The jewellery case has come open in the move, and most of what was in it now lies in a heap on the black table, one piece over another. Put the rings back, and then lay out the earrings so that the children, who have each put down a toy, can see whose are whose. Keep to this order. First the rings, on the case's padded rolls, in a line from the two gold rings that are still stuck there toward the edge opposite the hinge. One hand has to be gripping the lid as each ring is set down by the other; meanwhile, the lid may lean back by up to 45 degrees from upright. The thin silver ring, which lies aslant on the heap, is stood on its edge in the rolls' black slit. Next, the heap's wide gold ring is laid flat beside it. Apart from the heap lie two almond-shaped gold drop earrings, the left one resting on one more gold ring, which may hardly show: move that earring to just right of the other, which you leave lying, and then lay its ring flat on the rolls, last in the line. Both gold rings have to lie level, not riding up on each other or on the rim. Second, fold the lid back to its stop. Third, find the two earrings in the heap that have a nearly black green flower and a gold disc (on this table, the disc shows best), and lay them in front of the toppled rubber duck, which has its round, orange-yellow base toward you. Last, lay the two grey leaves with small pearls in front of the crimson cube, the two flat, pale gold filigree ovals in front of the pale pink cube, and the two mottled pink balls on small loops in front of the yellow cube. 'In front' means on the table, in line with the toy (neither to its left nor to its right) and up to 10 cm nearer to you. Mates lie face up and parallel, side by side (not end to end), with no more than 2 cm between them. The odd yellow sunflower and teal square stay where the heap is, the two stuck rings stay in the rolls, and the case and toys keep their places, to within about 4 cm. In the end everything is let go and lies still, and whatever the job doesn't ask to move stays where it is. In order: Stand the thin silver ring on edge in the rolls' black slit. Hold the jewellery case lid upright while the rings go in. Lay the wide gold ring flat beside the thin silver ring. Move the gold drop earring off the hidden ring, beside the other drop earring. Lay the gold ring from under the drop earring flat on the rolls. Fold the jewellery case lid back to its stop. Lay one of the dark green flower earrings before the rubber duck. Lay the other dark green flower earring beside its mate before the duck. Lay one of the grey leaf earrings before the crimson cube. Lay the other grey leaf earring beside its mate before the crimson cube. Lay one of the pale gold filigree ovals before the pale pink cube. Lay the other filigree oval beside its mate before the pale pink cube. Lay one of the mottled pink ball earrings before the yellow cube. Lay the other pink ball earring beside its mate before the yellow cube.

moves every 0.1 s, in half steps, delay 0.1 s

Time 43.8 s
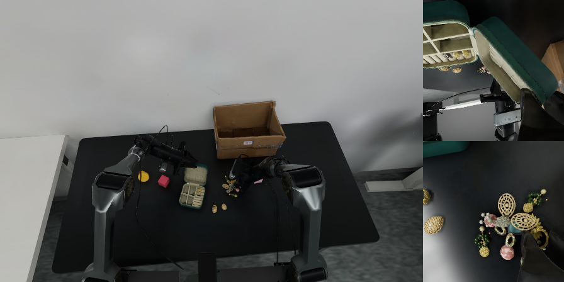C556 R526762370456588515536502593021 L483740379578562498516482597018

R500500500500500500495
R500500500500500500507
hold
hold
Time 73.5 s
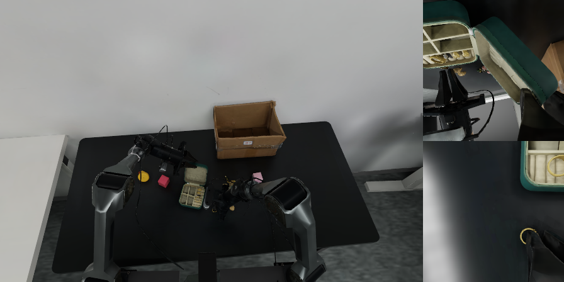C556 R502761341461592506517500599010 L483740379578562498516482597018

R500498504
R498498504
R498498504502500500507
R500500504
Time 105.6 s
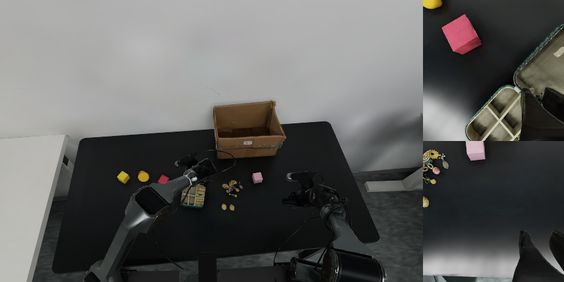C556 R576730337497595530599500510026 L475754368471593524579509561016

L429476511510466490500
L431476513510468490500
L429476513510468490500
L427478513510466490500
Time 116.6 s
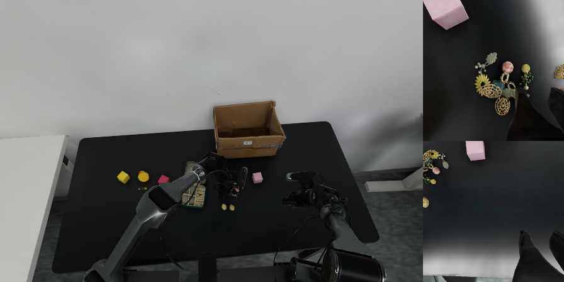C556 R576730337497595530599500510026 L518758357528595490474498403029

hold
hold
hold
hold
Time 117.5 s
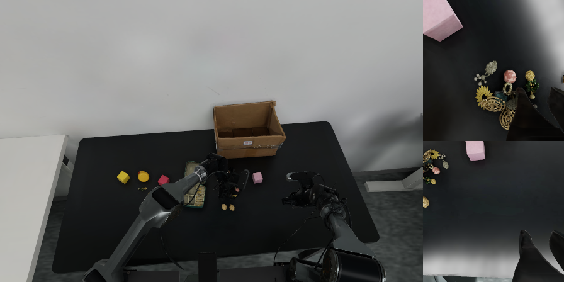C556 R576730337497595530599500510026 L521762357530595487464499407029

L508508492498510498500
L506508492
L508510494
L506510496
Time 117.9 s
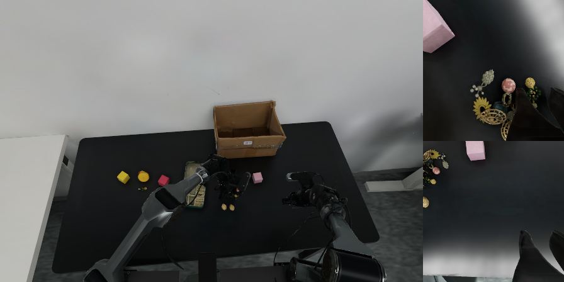C556 R576730337497595530599500510026 L522764356530594485459498409029

L506508496
L506504500
L506504500
L504502500
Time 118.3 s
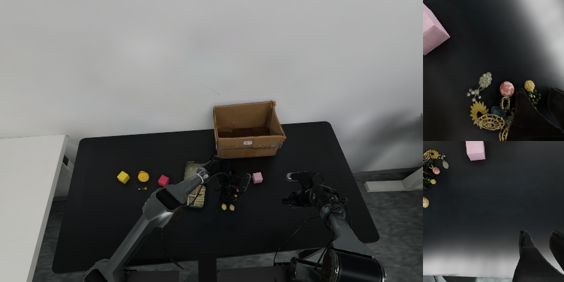C556 R576730337497595530599500510026 L522765355530594484459497409029

L504502498
L504504498
hold
hold
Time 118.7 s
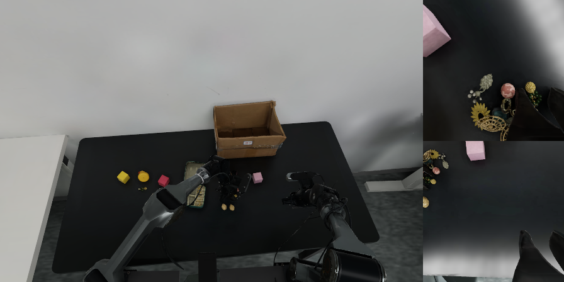C556 R576730337497595530599500510026 L523765355530594484459498409029

hold
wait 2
L498502500500500502495
L498502500500500502495
L498502498498500502494
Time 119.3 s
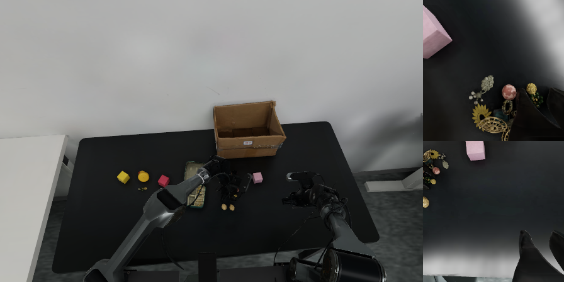C556 R576730337497595530599500510026 L523765355530594484459498409027

L498502498500500500494
L498502498500500500494
L496502498500500502494
L496502496498500502494
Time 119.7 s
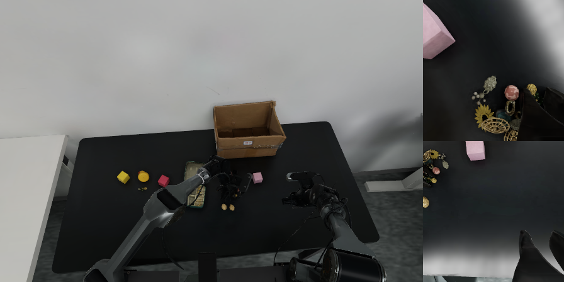C556 R576730337497595530599500510026 L524765356531594485459499409018

L496502496498500502494
L496500498498500502495
L496502498498500502495
L496502498498500502507
L496502498
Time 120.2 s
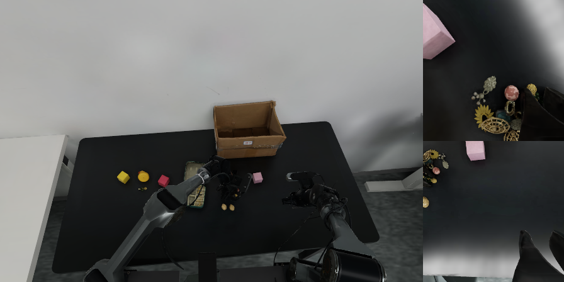C556 R576730337497595530599500510026 L524765356531594485459499409017

hold
hold
hold
hold
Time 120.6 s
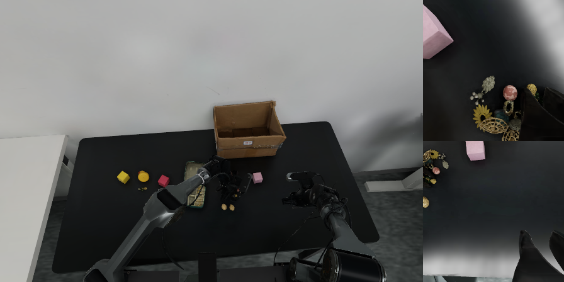C556 R576730337497595530599500510026 L523765355530594484459498409017

hold
hold
L502490498
L506478494
L500458496
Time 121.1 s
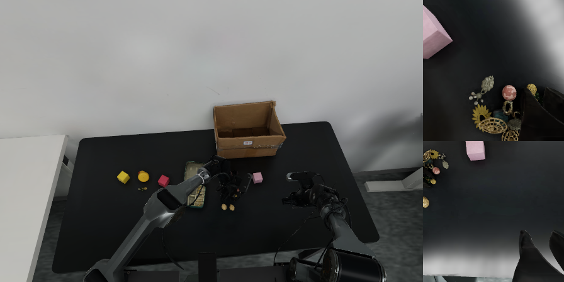C556 R576730337497595530599500510026 L523765355530594484459497409017

L494436498
L470432503502496498500
L448432510504492496500
L433440517506490496500
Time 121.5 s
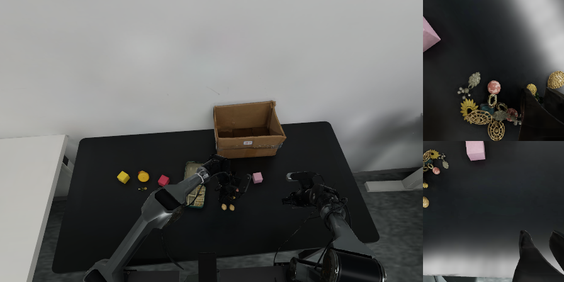C556 R576730337497595530599500510026 L519760351526595480459492409017

L427450527508488494500
L427454529510488492500
L427456527510490492500
L455462524510492490500
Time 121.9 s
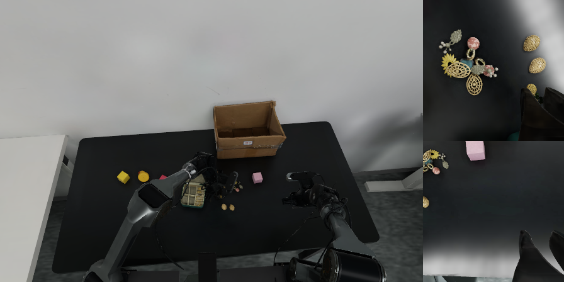C556 R576730337497595530599500510026 L507757351524595480464489407017

L455466524510492490500
L445470524510490492500
L431470523510490492500
L451472526510492492500
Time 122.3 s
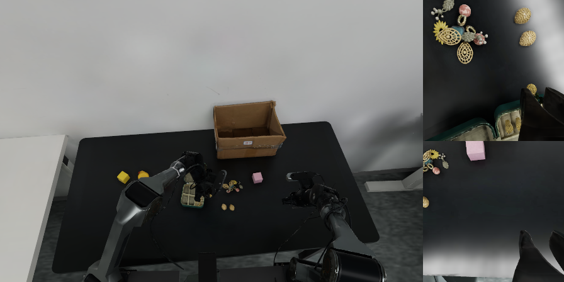C556 R576730337497595530599500510026 L494755351524595481468489406017

L449472526510492492500
L441474523510490494500
L427476521510490494500
L449476524512492495500
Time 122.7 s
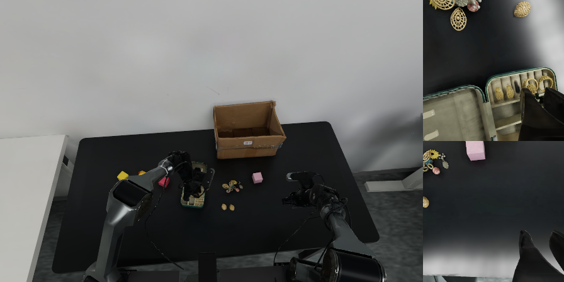C556 R576730337497595530599500510026 L483754352525595482472489405017

L447476524512492495500
L439476523512490495500
L425478521510488494500
L445480524510490494500
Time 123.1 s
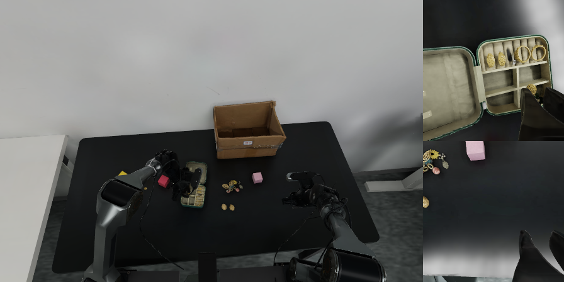C556 R576730337497595530599500510026 L472753352525595483476489404017

L445480524512492497500
L437478523512492497500
L423480523512490497500
L443480523512492497500
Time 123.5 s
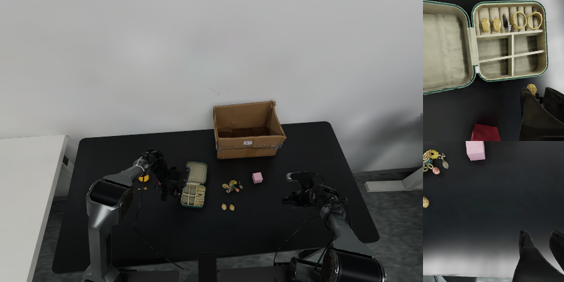C556 R576730337497595530599500510026 L461753352526595484480489403017

L441484523512492499500
L433486521512490499500
L419490520512490501500
L437488521512492501500
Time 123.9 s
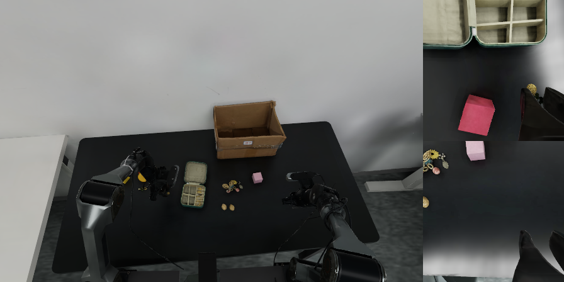C556 R576730337497595530599500510026 L451753353527595485485488402017

L439496521512492501500
L431502521512492501500
L417508520512490503500
L437504519510492502500
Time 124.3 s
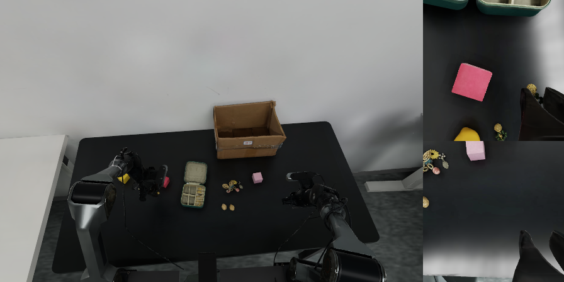C556 R576730337497595530599500510026 L442754353528595486490489401017

L443510517510494502500
L447514516508496502500
L447516514508496502500
L453512514508496502500
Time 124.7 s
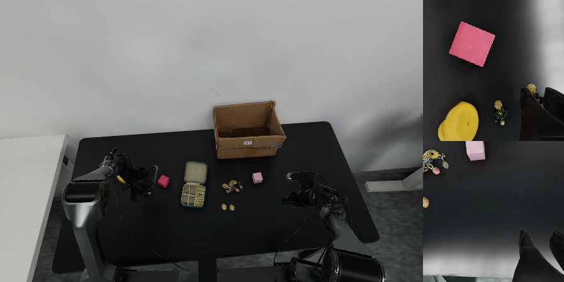C556 R576730337497595530599500510026 L431757354527595488494489401017

L465514514510496502500
L473516515510498502500
L479516515508498500500
L483508513508498500500
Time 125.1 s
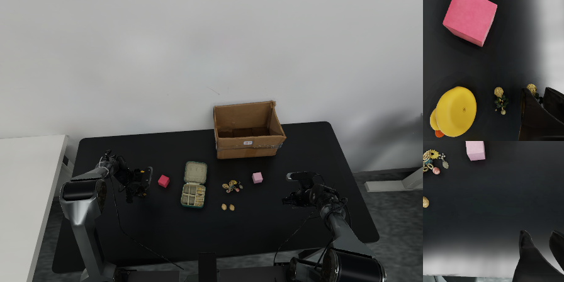C556 R576730337497595530599500510026 L427761354527596489496490401017

L489506516508498500500
L493506518510498500500
L493510516510498500500
L493510516510498500500
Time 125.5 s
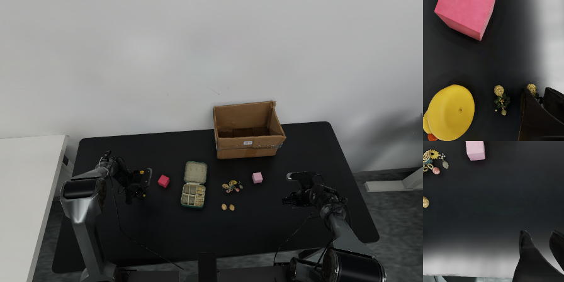C556 R576730337497595530599500510026 L426763354527596489495489401017

L493508516508498500500
L495502516508498500500
L495498516508496500500
L495498516508496500514
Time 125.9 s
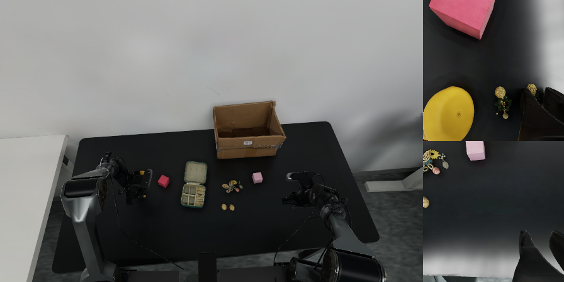C556 R576730337497595530599500510026 L425765354527596489495490401017

L493498516508496500507
L493498516508498500500
L493498516508498500500
L493498514508498500500
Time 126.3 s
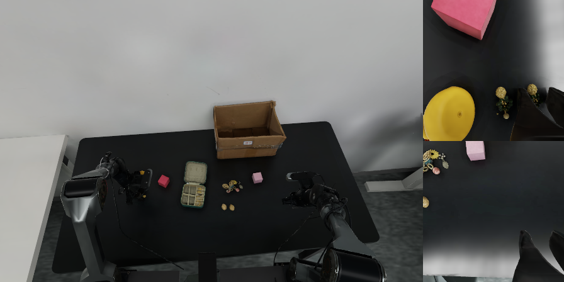C556 R576730337497595530599500510026 L426765354527596489495490401025

L496498510506498500500
L498498506
L498498502
L498498502
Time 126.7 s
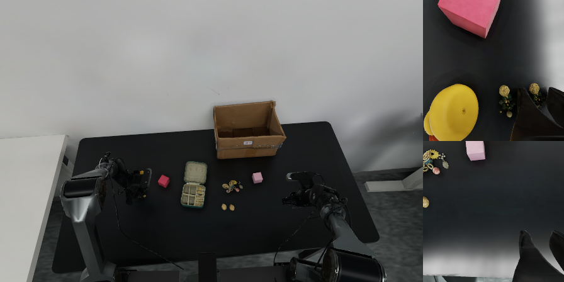C556 R576730337497595530599500510026 L425765355528596491496492400025

L498498502
L498498502
hold
hold
hold
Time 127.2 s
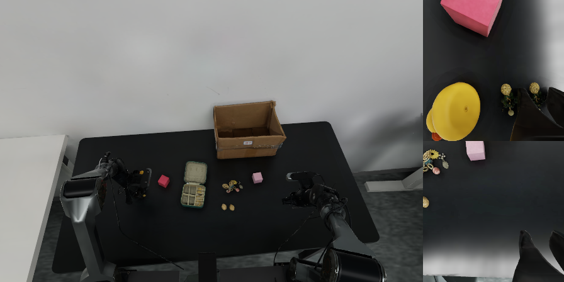C556 R576730337497595530599500510026 L425765356527596492496493400025

hold
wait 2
L502488498
L502476498
L506456498498498500500
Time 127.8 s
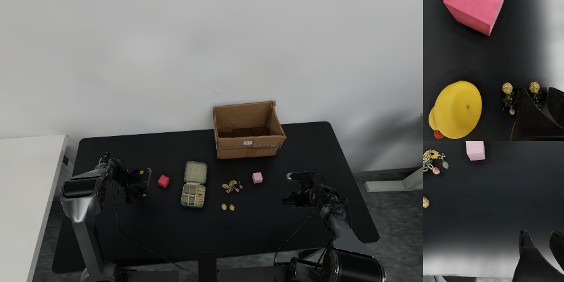C556 R576730337497595530599500510026 L425764356527596493496494400025

L510440496
L544430496494488502506
L576426497494478504506
L596436500494474506500
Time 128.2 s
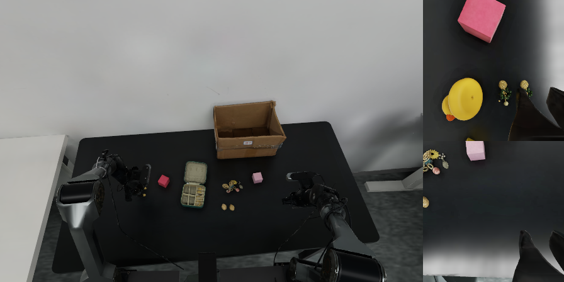C556 R576730337497595530599500510026 L426757356527596494499494400027

L596450500494474504500
L588460500494476504500
L586468500496478504500
L590476500496478504500
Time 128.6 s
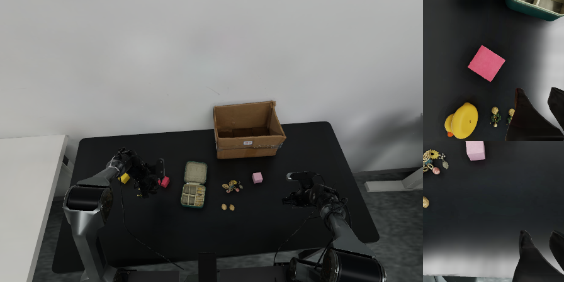C556 R576730337497595530599500510026 L442749356524597495516491402030

L590482502496478504500
L592486504498476504500
L592490504498476504500
L590496504498476504500
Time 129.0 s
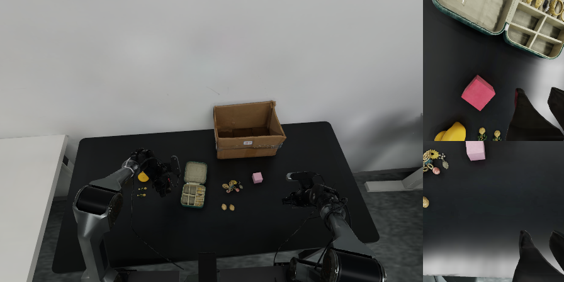C556 R576730337497595530599500510026 L456746356522597495528489405030

L592500504498476504500
L592500504498476506500
L592500504498476504500
L592500504498476504500
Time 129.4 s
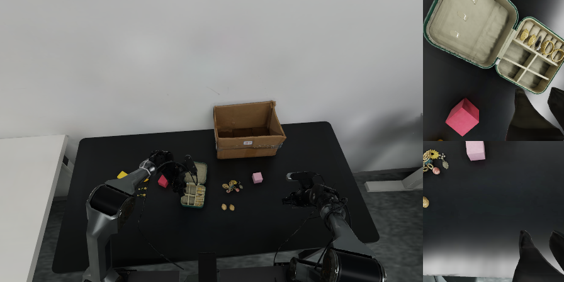C556 R576730337497595530599500510026 L471746356520598497541489409030

L592500502496476504500
L592500500496476504500
L590502498496476506500
L590504496496476506500
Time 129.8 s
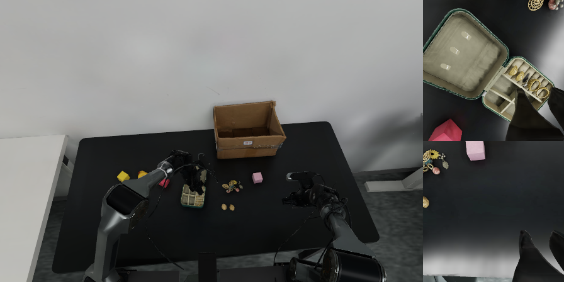C556 R576730337497595530599500510026 L484746357519598499552489415030

L588504496496476506500
L588506496496476506500
L584508496496476506500
L574508495498478504500
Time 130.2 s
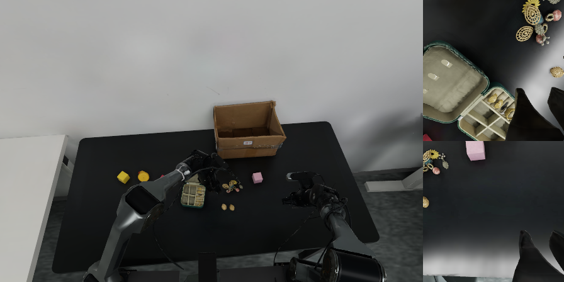C556 R576730337497595530599500510026 L498748357516599500563489423030

L554506494498484504500
L544508496498488504500
L538510500500492504500
L534512500500492502500
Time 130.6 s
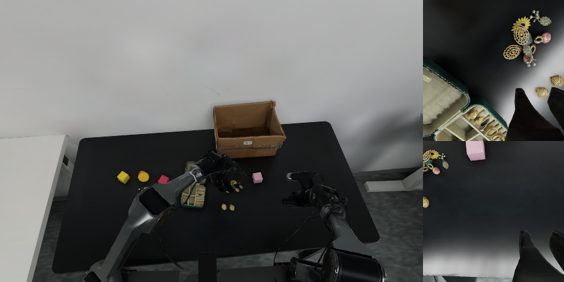C556 R576730337497595530599500510026 L508749357515599500571489430030

L526510497
L520510499
L516512501
L514512501
